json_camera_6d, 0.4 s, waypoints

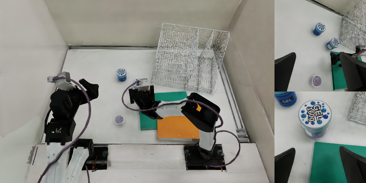R 20 9 1022, -16 -59 79, 98 -16 7, 88. L -226 -14 768, 11 -70 70, 88 -26 -40, 88. Camera 953, -1 -51 -86
{"right": {"position": [0.020, 0.009, 1.022], "rotation": [-0.085, -0.793, -0.604, 0.984, -0.162, 0.073], "gripper": 0.088}, "left": {"position": [-0.226, -0.014, 0.768], "rotation": [-0.470, -0.661, -0.584, 0.875, -0.264, -0.405], "gripper": 0.088}}

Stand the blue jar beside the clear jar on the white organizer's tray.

{"right": {"position": [0.010, 0.004, 1.035], "rotation": [-0.108, -0.790, -0.604, 0.973, -0.207, 0.097], "gripper": 0.088}, "left": {"position": [-0.226, -0.014, 0.768], "rotation": [-0.470, -0.662, -0.584, 0.875, -0.264, -0.405], "gripper": 0.088}}
